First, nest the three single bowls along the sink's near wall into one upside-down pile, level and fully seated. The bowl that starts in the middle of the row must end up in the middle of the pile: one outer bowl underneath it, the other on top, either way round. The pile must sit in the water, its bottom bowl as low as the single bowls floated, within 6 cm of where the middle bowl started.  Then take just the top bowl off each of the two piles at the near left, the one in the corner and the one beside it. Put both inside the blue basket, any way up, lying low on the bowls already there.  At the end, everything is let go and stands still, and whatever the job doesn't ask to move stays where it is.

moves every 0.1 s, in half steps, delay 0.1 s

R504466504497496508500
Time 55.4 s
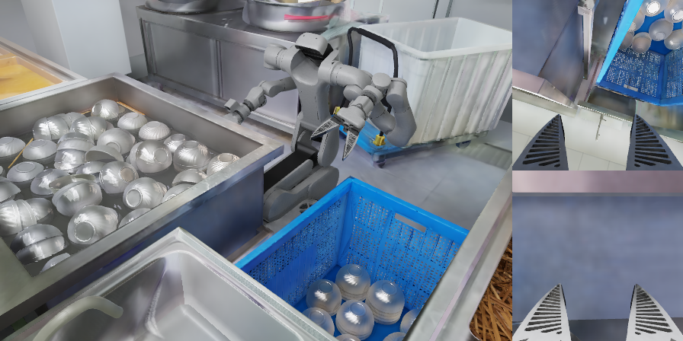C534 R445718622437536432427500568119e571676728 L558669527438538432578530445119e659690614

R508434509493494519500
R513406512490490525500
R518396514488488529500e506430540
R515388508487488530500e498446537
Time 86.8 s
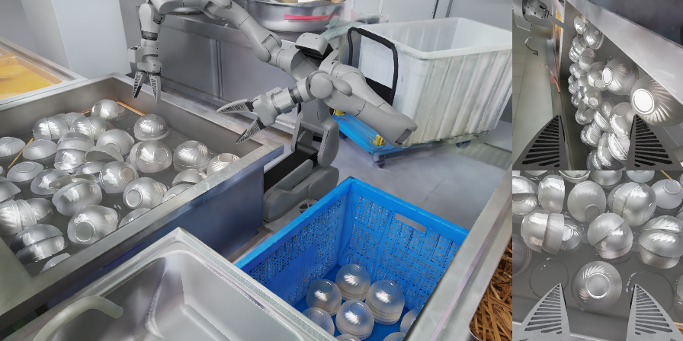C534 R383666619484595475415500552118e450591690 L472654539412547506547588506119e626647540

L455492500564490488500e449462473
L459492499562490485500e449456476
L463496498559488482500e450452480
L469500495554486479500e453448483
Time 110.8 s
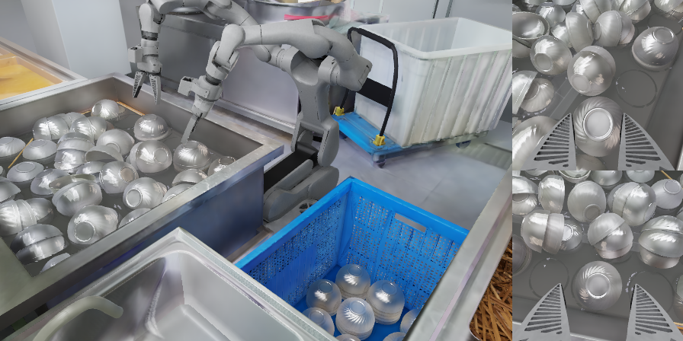C534 R383666619484595475415500552119e450591690 L435675558456590507517501599083e546583580

L501530501
L501530501
L501532501
L501524501
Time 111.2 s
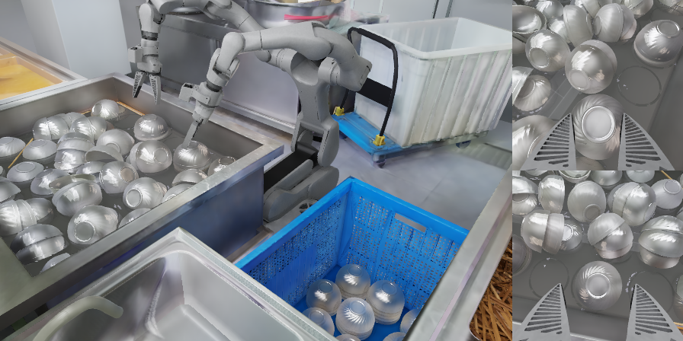C534 R383666619484595475415500552119e450591690 L435681558456590507517501599083e546584578

L503516503
L501510501
L501506501500498500463
L501504501500498500463
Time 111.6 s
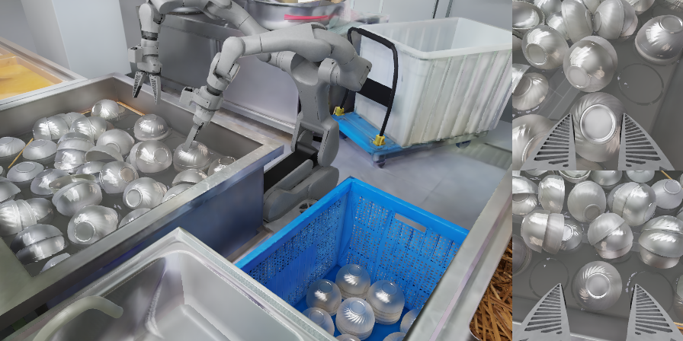C534 R383666619484595475415500552119e450591690 L435684558456590507517501599064e546584577

L501502501500500500482
L500500503501500499487
L501500501501500499487
L501500499500500500487
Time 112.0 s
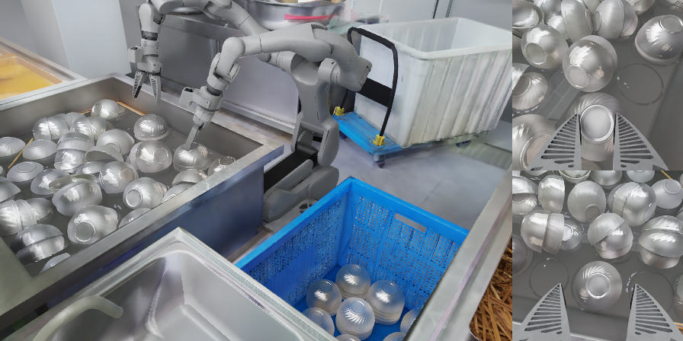C534 R383666619484595475415500552119e450591690 L435684559457590507517500599060e546584577

L501494499
L500486500
L500476500
L499470499
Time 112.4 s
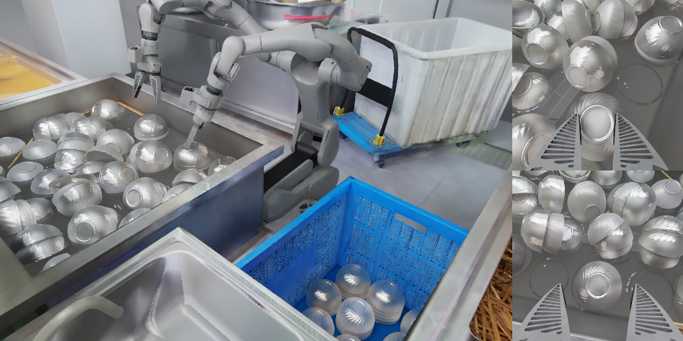C534 R383666619484595475415500552119e450591690 L435682559457590507516500599060e546584577

L497466500
L497468503
L497468503
L499468501
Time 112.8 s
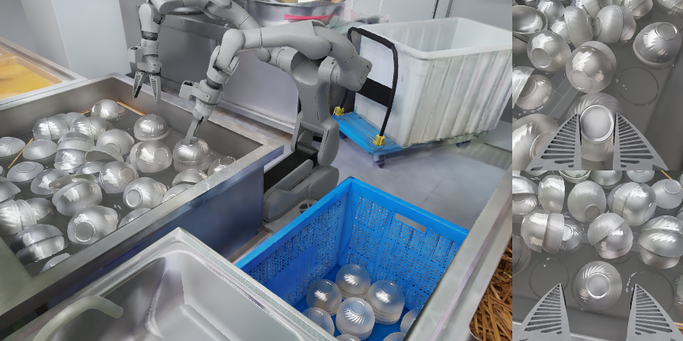C534 R383666619484595475415500552119e450591690 L435677559457590507516500599060e546583579

L497466500
L497464503
L497476503
L499476501
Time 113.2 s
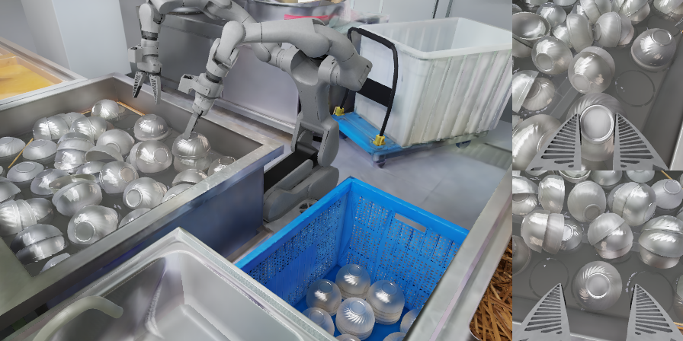C534 R383666619484595475415500552119e450591690 L435672558457590507516500599060e546582582

L503470500
L501466499
L501466499
L501466499
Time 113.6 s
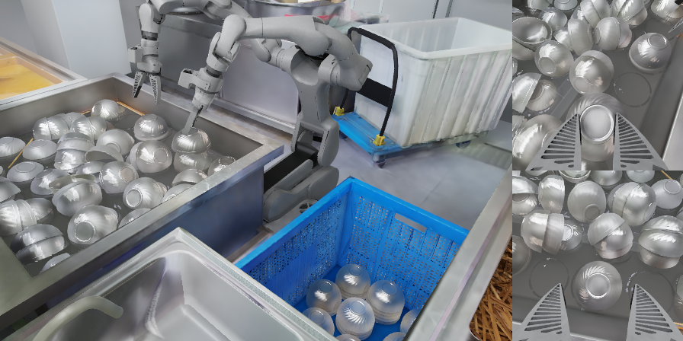C534 R383666619484595475415500552119e450591690 L436667559457590507517500599060e546582583

L503472497
L504474496
L506470495e496496520
L504468496e496496522
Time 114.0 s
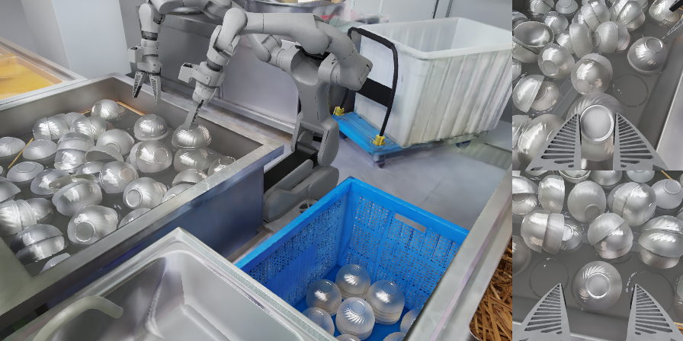C534 R383666619484595475415500552119e450591690 L437662558457590507516500599060e546581585

L501462504
L504464502
L504466496
L503476497
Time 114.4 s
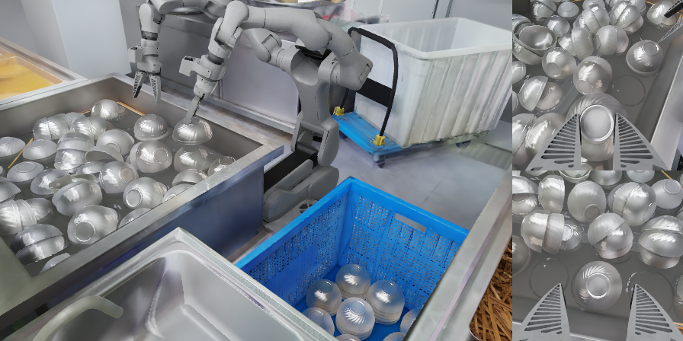C534 R383666619484595475415500552119e450591690 L438656558457590507517500599060e546580588

L503476497
L506472498
L506468498
L506470498
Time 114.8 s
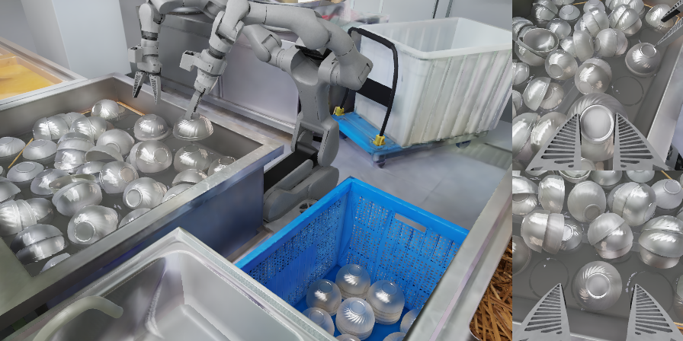C534 R383666619484595475415500552119e450591690 L440651557457590507517500599060e545580590

L501482499
L500492500
hold
hold
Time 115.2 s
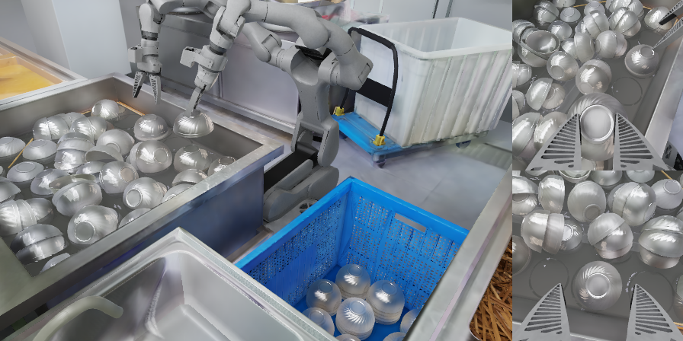C534 R383666619484595475415500552119e450591690 L440648557457590507517500599060e545580590

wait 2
L505492463499492501490e501502492
L522480365497472508490e514500461
L564474246498446515490e533500420
L627480158497426518490e556504389
L595490282501452513490e539504426
